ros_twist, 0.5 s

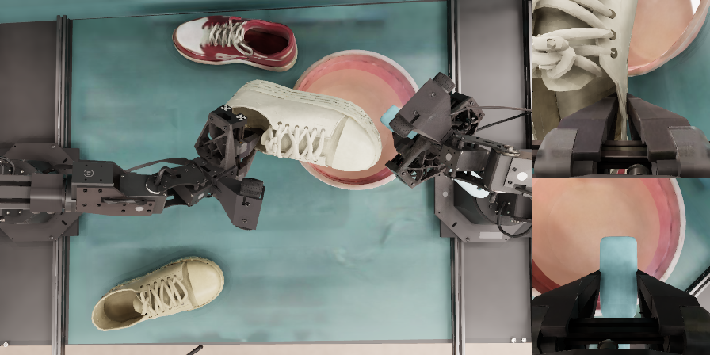R 111 -245 189, 40 26 -88, 73 -67 13, 31. L 93 1 205, 46 -65 -60, -72 13 -69, 3. Camera 4 -9 854, 3 0 -100, 0 -100 0

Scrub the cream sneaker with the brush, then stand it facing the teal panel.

right_twist: {linear: {x: 0.105, y: 0.034, z: -0.050}, angular: {x: -0.24, y: 0.18, z: 0.30}}
right_gripper: {position: 0.000}
left_twist: {linear: {x: -0.006, y: -0.073, z: -0.003}, angular: {x: -0.02, y: -0.54, z: -0.19}}
left_gripper: {position: 0.000}
